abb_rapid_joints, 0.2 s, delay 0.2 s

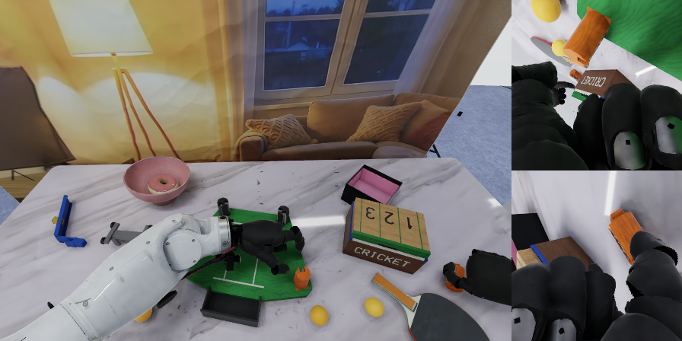R joints -112 -18 84 -79 -118 -16 -43, 391 -494 75, 48 -37 -79, -61 -79 0, 47, tips -65 -103 192, -54 -162 206, -50 -116 104, -25 -109 113, -14 -106 107. L joints 60 -71 -40 -66 28 -40 -17, 410 -79 104, -50 -70 -50, 81 -58 0, 42, tips -28 112 211, -14 155 213, -23 116 122, -2 110 119, 11 106 111. Camera 164 -9 619, 72 1 -69, 0 -100 -2
T_ROB_R: MoveAbsJ [-111.8,-17.6,84.4,-79.5,-118.3,-16.4,-43.5], vmax, fine, tool0;
T_ROB_R: g_MoveTo 46.9;
T_ROB_R: Set_thumb [-65.0,-102.8,192.0];
T_ROB_R: Set_index [-53.8,-161.7,205.9];
T_ROB_R: Set_middle [-49.9,-116.0,103.8];
T_ROB_R: Set_ring [-25.5,-108.8,112.8];
T_ROB_R: Set_little [-14.1,-106.5,107.4];
T_ROB_L: MoveAbsJ [60.5,-70.8,-40.2,-66.2,28.3,-40.0,-17.4], vmax, fine, tool0;
T_ROB_L: g_MoveTo 42.4;
T_ROB_L: Set_thumb [-27.8,111.5,211.2];
T_ROB_L: Set_index [-13.7,155.2,213.3];
T_ROB_L: Set_middle [-23.3,116.4,121.8];
T_ROB_L: Set_ring [-2.4,109.5,119.3];
T_ROB_L: Set_little [11.2,106.1,111.4];

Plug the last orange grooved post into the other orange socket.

T_ROB_R: MoveAbsJ [-108.1,-19.6,81.1,-76.8,-121.5,-15.5,-45.0], vmax, fine, tool0;
T_ROB_R: g_MoveTo 49.8;
T_ROB_R: Set_index [-53.7,-161.5,205.8];
T_ROB_L: MoveAbsJ [59.8,-70.2,-38.7,-66.2,27.4,-39.6,-16.3], vmax, fine, tool0;
T_ROB_L: g_MoveTo 45.4;
T_ROB_L: Set_thumb [-27.0,112.1,211.0];
T_ROB_L: Set_index [-13.6,155.1,213.3];
